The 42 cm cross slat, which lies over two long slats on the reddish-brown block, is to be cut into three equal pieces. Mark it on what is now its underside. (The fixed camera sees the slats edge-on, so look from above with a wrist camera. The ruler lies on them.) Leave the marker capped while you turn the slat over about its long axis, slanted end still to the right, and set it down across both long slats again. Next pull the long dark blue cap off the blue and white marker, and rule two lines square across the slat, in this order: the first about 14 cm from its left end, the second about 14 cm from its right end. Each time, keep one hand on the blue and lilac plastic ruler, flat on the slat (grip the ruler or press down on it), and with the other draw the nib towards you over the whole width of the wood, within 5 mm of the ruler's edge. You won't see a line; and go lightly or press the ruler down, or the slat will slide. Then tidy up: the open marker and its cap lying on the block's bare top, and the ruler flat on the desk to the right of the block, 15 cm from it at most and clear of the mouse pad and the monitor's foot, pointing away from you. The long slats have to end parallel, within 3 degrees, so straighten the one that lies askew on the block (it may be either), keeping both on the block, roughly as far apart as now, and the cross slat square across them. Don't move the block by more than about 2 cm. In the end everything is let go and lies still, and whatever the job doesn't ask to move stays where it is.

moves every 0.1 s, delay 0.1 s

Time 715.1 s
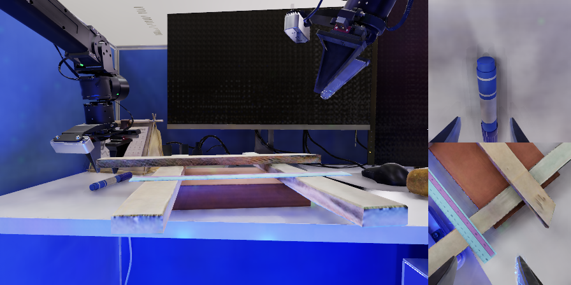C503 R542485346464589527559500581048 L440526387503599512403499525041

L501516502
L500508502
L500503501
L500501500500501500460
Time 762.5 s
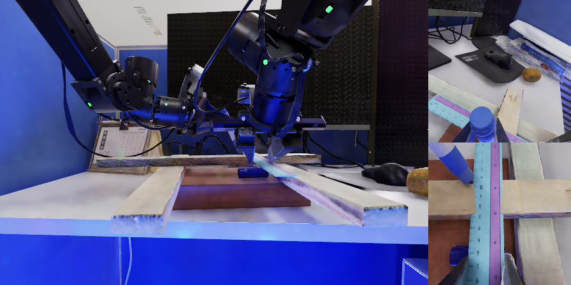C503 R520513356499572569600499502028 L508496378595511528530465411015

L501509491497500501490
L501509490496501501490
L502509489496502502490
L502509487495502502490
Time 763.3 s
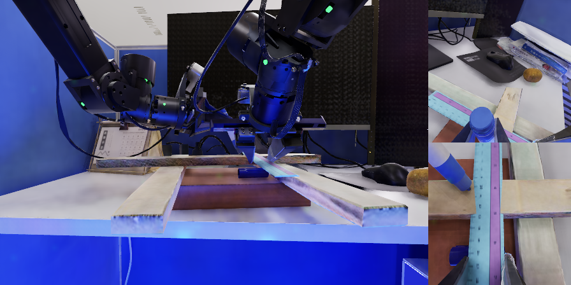C503 R520513356499572569600499502028 L507496375594511531533467412015

L504507485496504501490
L504507485496504501490
L504507485496504501490
L504506485496503501490
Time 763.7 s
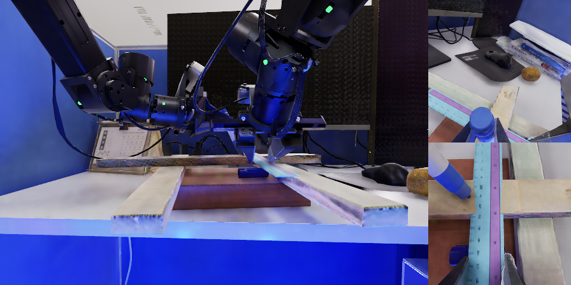C503 R520513356499572569600499502028 L507496373594512531533466412015

L504507485496503501490
L504507485496503501490
L503507486496503501490
L503506486496503501490
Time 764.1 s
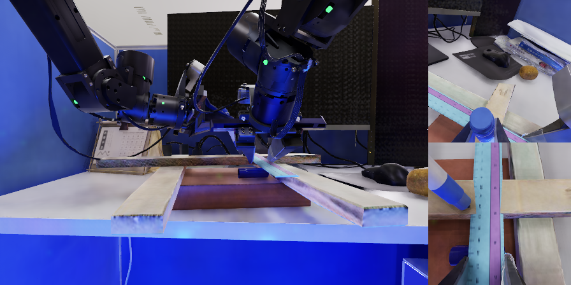C503 R520513356499572569600499502028 L507496371594512531533466412015

L503506488496504501490
L503506491496504501490
L503506492496503501490
L503506491496503500490
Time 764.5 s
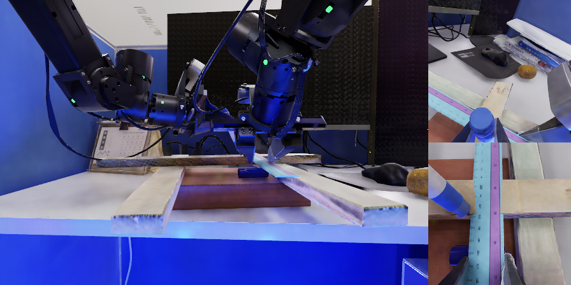C503 R520513356499572569600499502028 L507496370594512531533466412015

L500500500500500500490
hold
hold
hold
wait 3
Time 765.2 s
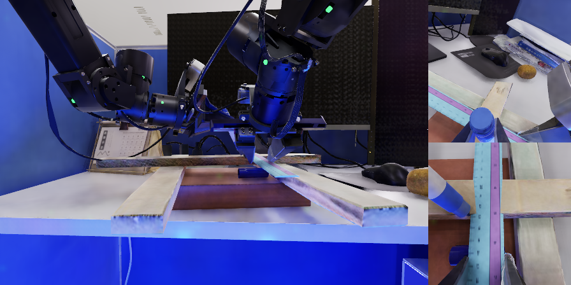C503 R520513356499572569600499502028 L507496370594512531533466412015

hold
L500500498
L501500496
L501501495
L501501493
R507486502 L497483494499501501490
R515472505 L494465495499502503490
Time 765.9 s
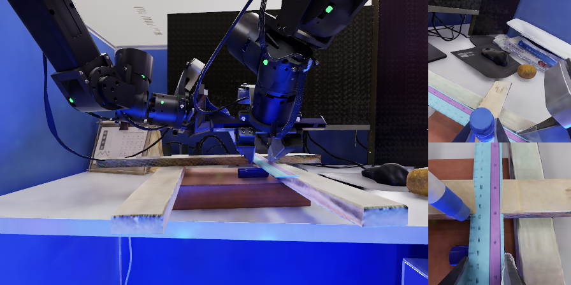C503 R520513355499573568600499503028 L507497368594515531534464413015

R527474510501499500490 L494467497502503506490
R531478517504498501490 L497482498504504509490
R533484520505498501490 L499501495502505512490
R519486516506498501490 L499500496502503507490
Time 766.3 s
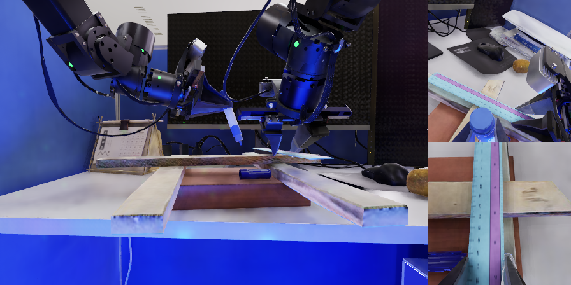C503 R534510356499578563600498503028 L506491366593526526534467412015

R519484517506497501490 L500495497504504507490
R524483520507497502490 L500494498504504508490
R534483523507498501490 L501496497504505511490
R520484518507498500490 L500496499504503507490
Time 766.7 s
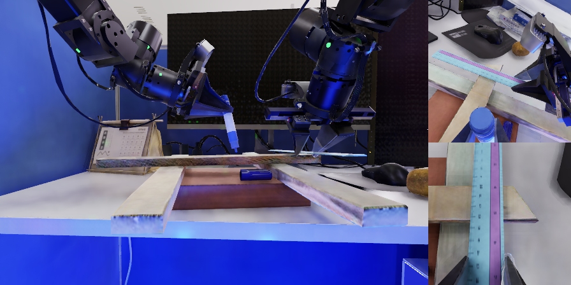C503 R545510359498579561600499505028 L507492364591536520532472409015

R519484518507497500490 L500497499504503508490
R526483520507497501490 L499498499503503509490
R536483523507499500490 L500499498503504511490
R521483519507498499490 L500500499503503508490
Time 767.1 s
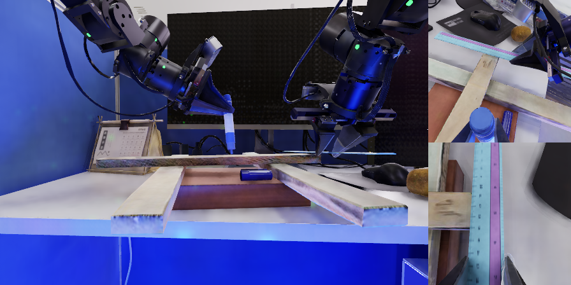C503 R555510361496580561600501506028 L507492362587546516530477407015

R512494517507498499490 L500504498503504511490
R511508516507498500490 L500505497503505514490
R510516515507499499490 L500506494503507518490
R504517515508499499490 L499509493502507519490
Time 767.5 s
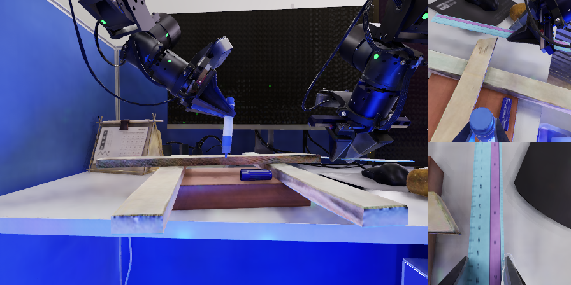C503 R560517362495580559600501507028 L507494360579560511527483405015

R499513516509499499490 L498511493502507519490
R499510516509500500490 L498511494502507519490
R500499516509500499490 L498506497502505512490
R500490516509500499490 L498506497502505512490
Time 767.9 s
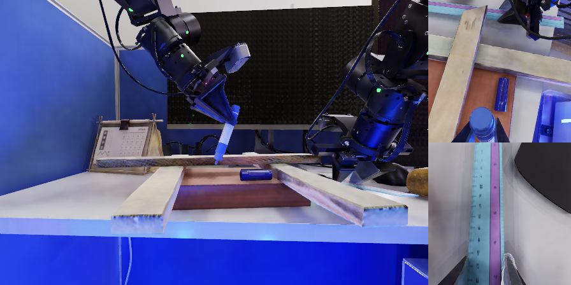C503 R560526362495580559600501508028 L507498356564576505520489403015

R500485516509500499490 L497507497502505515490
R500486515508500499490 L498510495502507518490
R500487514508500499490 L498510493501507517490
R500487514508500499490 L497508497501504512490
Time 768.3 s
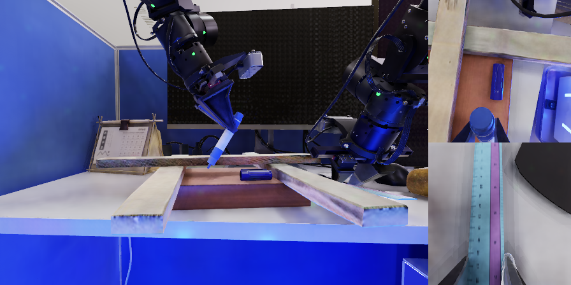C503 R560525363494579561600501508028 L507502354548588501513494401015

R500489511506500499490 L496505499502503510490
R500493506503500500490 L497504500502503510490
R500495504 L499505499502504510490
R500497502 L499505498501503508490
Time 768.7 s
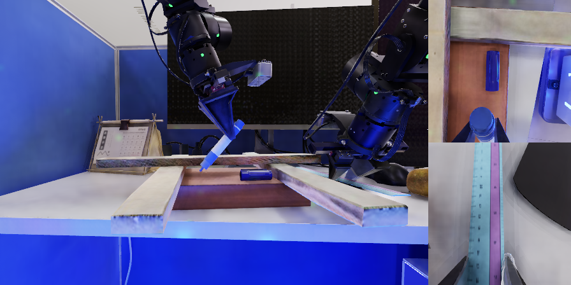C503 R560523365495576564600500509028 L507504352536593499509496400015

R500498501 L498504499501502508490
L498503501502502508490
L498502501502501505490
L498501501
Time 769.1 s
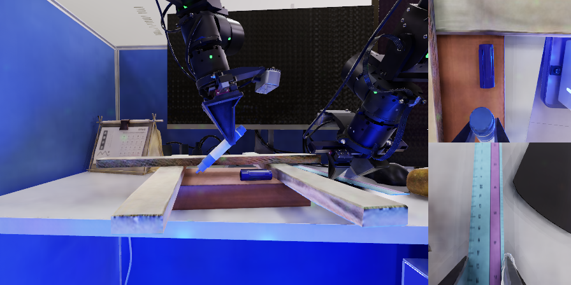C503 R560523366495576565600500509028 L507506351527596498505497400015

L499498504
L500495506
L501494506
L500494505
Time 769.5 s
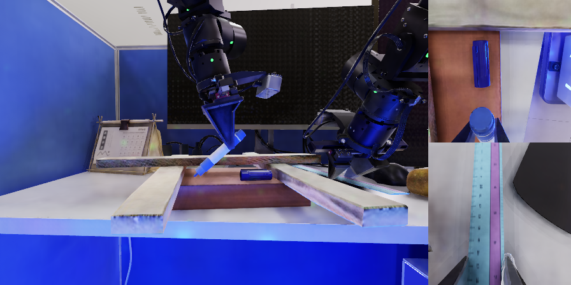C503 R560522366495576565600500509028 L506507350526597498505496400015

L500496504
L500497503
hold
hold
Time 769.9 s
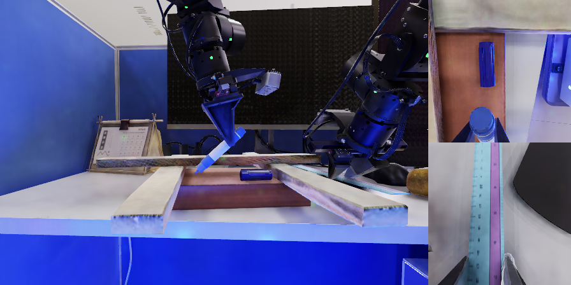C503 R560522366495576565600500509028 L506506352527596500505498400015

hold
hold
R499507500 L500501500496489500490
R498513500 L500500500493478500490
R498516500 L500502499488462500490
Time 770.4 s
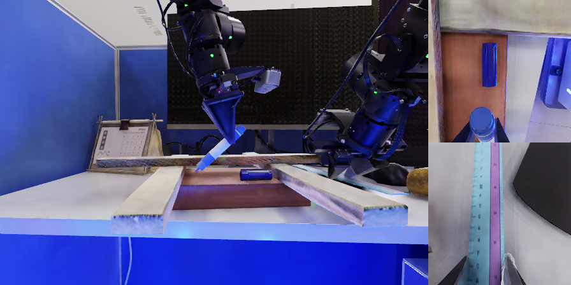C503 R560524366495575566600500509028 L506505352528596501517496402015

R498515499 L499505498485452500490
R499511500 L499504499483444499490
R499510500 L500503500482440499490
R499508499 L501500501482437499490
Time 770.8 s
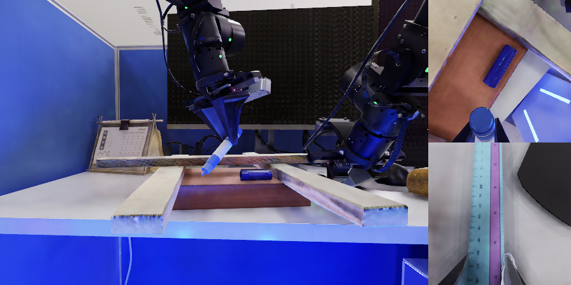C503 R559527366494575565600500509028 L506506352527596500572479434015

R500505499 L501500500482437499490
R500503499500500499514 L500503498481437499490
R500503499500500499513 L499504499481438499490
R500504499499501500511 L500500500482437498490
